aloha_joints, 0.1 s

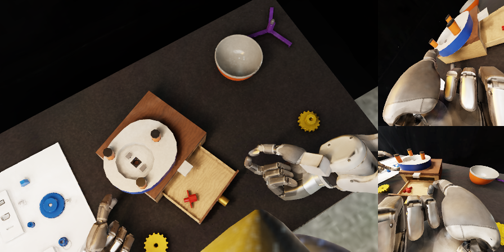R joints 35 -86 11 121 68 -7 -16, 321 -184 113, 81 58 2, 43 -62 66, 4, tips -38 -87 189, -35 -99 192, -22 -78 99, -2 -81 93, 16 -87 81. L joints 21 -64 33 117 18 -32 -4, 384 130 97, 63 -78 -1, 0 0 -100, 54, tips -49 65 193, -48 133 199, -20 79 100, 0 81 94, 18 85 83. Camera 222 31 955, 26 -15 -95, -50 -86 0
[0.362, -1.114, 0.580, 2.035, 0.316, -0.561, -0.061, 0.56, -0.049, 0.065, 0.193, -0.048, 0.133, 0.199, -0.020, 0.079, 0.100, 0.000, 0.081, 0.094, 0.018, 0.085, 0.083, 0.610, -1.500, 0.189, 2.107, 1.184, -0.125, -0.272, 0.04, -0.038, -0.087, 0.189, -0.035, -0.099, 0.192, -0.022, -0.078, 0.099, -0.002, -0.081, 0.093, 0.016, -0.087, 0.081]

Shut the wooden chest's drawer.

[0.362, -1.114, 0.580, 2.035, 0.316, -0.561, -0.061, 0.57, -0.049, 0.065, 0.193, -0.048, 0.132, 0.199, -0.020, 0.079, 0.100, 0.000, 0.081, 0.094, 0.018, 0.085, 0.083, 0.600, -1.504, 0.181, 2.111, 1.315, -0.159, -0.307, 0.05, -0.038, -0.087, 0.189, -0.035, -0.099, 0.192, -0.022, -0.078, 0.099, -0.002, -0.081, 0.093, 0.016, -0.087, 0.081]
